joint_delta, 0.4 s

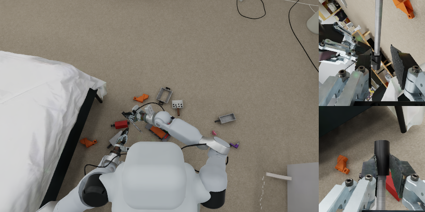R joints -27 69 -36 87 56 -26 -7, 424 220 264, 23 86 -46, 79 -44 -42, 19. L joints 100 -41 -7 -114 95 28 -5, 326 202 253, 91 -27 -31, -9 61 -79, 26. Camera 43 -14 1495, 34 0 -94, 1 -100 0

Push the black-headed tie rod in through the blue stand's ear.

R502501501502500497502488 L505498494498503498499504
